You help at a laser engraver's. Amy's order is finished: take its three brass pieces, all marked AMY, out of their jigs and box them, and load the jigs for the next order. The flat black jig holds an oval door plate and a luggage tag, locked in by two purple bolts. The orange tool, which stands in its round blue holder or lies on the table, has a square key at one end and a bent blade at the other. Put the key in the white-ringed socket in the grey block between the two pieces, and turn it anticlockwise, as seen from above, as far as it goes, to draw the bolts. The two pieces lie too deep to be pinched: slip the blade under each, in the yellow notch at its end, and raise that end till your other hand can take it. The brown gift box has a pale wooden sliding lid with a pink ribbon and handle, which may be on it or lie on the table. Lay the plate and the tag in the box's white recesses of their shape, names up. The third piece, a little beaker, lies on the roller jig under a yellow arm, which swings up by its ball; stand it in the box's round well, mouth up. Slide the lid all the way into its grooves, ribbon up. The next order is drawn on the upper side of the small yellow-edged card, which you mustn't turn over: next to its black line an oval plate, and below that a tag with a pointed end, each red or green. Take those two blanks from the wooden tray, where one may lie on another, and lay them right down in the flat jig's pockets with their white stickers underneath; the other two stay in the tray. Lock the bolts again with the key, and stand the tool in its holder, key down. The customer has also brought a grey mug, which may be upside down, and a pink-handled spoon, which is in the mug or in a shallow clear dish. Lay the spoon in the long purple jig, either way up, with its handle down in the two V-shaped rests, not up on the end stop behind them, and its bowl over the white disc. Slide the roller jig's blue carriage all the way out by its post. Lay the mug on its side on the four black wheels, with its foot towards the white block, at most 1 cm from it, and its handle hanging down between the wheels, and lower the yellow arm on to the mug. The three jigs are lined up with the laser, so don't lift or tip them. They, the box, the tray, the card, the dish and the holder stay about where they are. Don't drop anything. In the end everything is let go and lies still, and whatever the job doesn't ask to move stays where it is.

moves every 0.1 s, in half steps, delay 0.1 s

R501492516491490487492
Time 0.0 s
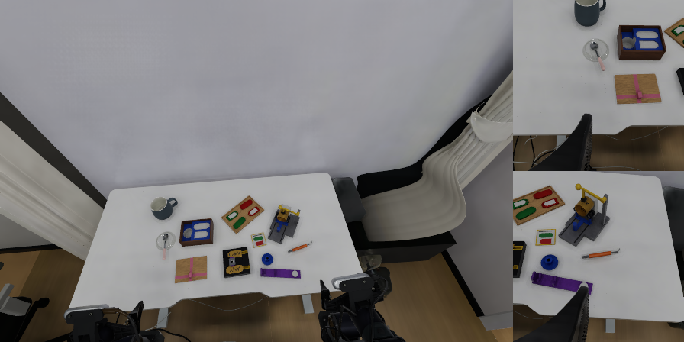C552 R551682294492567574598494517100 L402681276496566575599496510100

R503486534482482476492
R501480554475472466487
R502478568475468460491
R497486578476462458487
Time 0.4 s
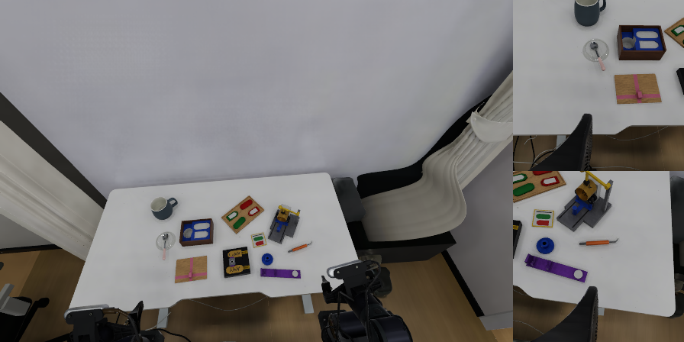C552 R551681298493577564595486527086 L402681276496566575599496510100

R495492584476460458491
R488504589476458458486
R486514593475456460490
R480528595475454462487
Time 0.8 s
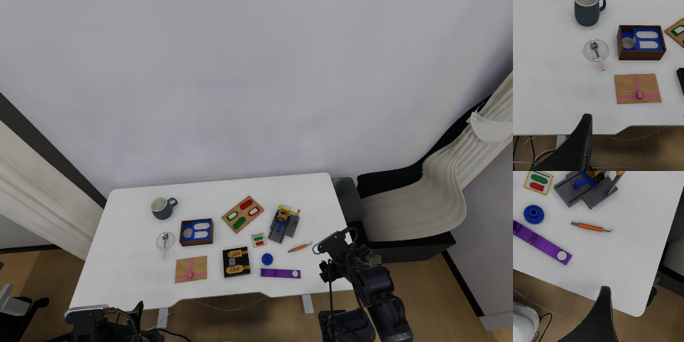C552 R550681311500587548582472551068 L402681276496566575599496510100

R476536594473450462491
R470550594473448464487
R466560591473448464490
R464576587473446466486
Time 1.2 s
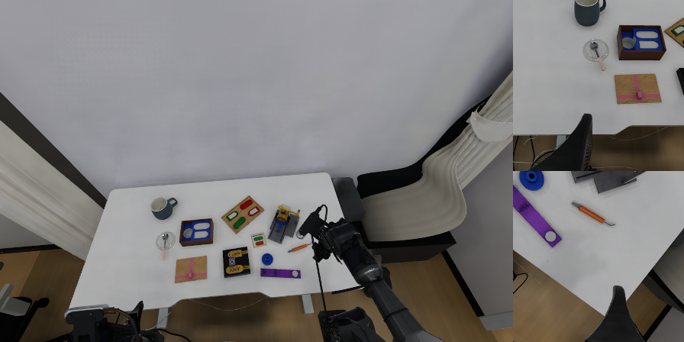C552 R545689326508594532559470575051 L402681276496566575599496510100

R461586583471444467490
R459600575471442467489
R458610569471442469493
R459624557468440471500
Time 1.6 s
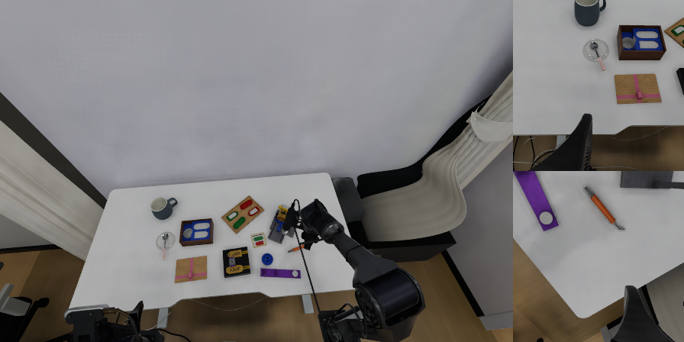C552 R539705338518597517528479594035 L402681276496566575599496510100

R460632549468440473500
R463642533466440475500
R468646523466440477500
R475634512469446481500
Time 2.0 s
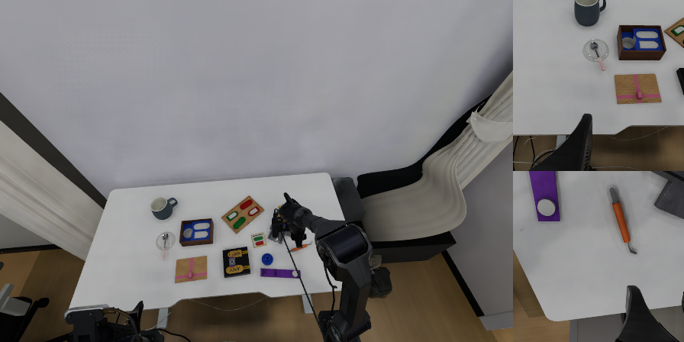C552 R533728345529596504495497600033 L402681276496566575599496510100

R480620504473452484500
R486588501481464488500
R490564497485472491500
R494534499492482495500
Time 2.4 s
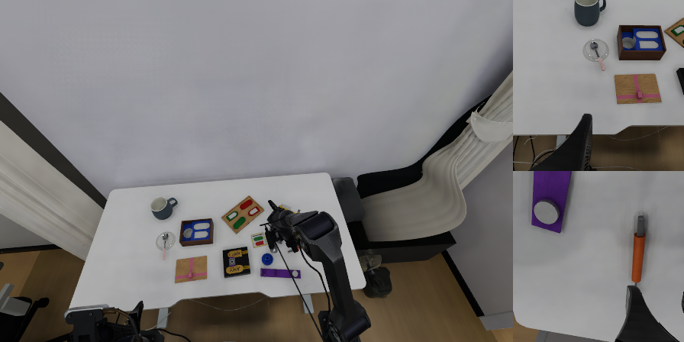C552 R530748345536593497472514595033 L402681276496566575599496510100

R496516504496488498500
R498504504500494498500
R498502504
R498502504
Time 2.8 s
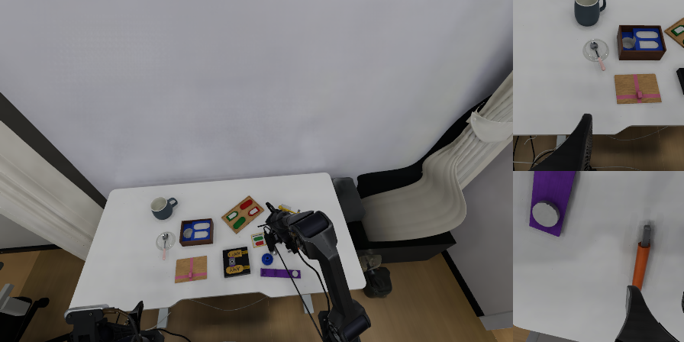C552 R530751344537593497468516593033 L402681276496566575599496510100

hold
hold
hold
hold
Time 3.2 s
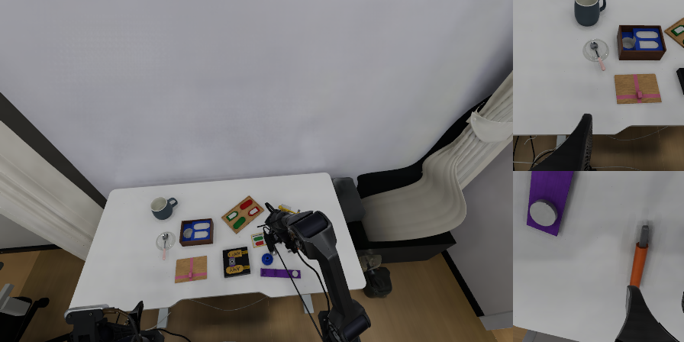C552 R529751345537593497467516593033 L402681276496566575599496510100

hold
R510524501
R518546502498500500500
R522564502
R524568502498500500500
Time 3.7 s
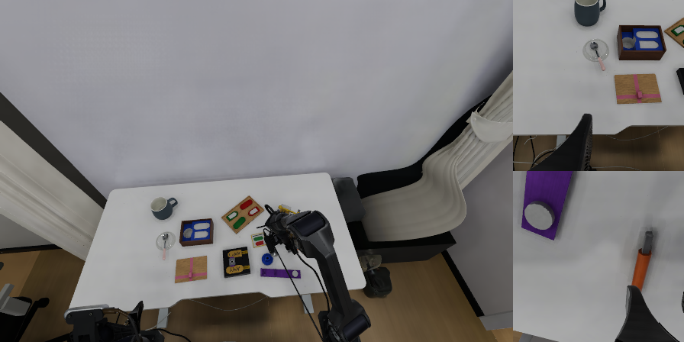C552 R530755345538592497465517592033 L402681276496566575599496510100

R520554504
R514540505
R511528507
R510524505
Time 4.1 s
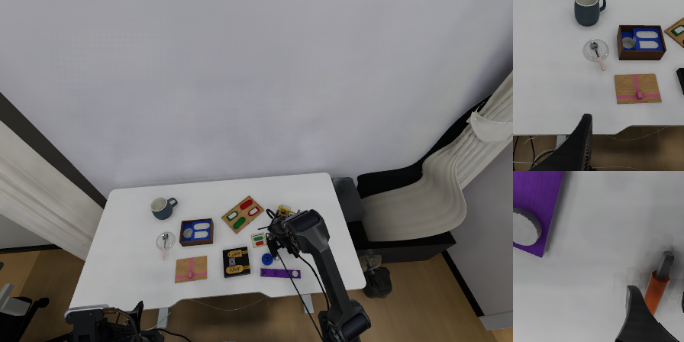C552 R533764344538592496464518592033 L402681276496566575599496510100

R508516505
R508512503
R508510499
R508510499
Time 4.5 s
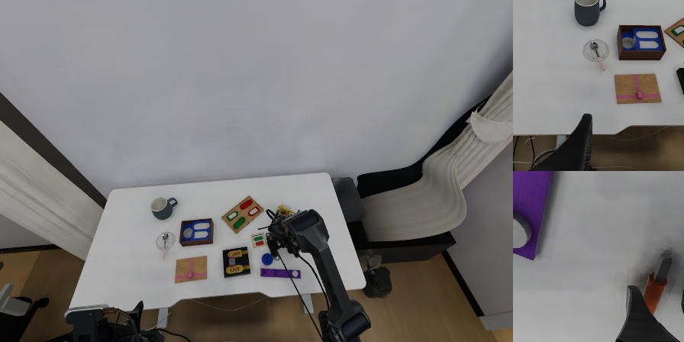C552 R533765345539592497465517592033 L402681276496566575599496510100

R508510497
R508510497
R508510497
R508510497
R508510497
R508510495
R506510495
R506510495
R506510495
R506510495498500500468
R506510495498500500468
R509506491498500498483
R507504489496502498490
